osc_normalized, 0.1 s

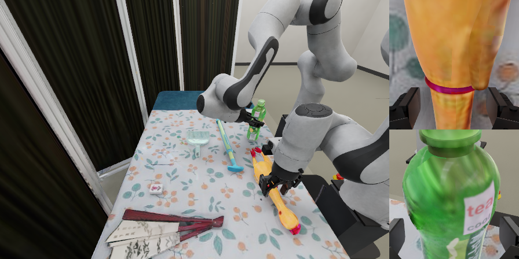R 314 -90 118, -83 -36 -43, -39 92 0, 81. L 318 248 34, 0 0 -100, -99 -15 0, 56. Camera 580 596 550, 4 -81 -59, -100 -5 0

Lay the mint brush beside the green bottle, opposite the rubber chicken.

[0.001, -0.002, 0.002, -0.001, 0.002, -0.005, -1.00, 0.000, 0.000, 0.007, 0.000, 0.000, 0.000, -0.54]
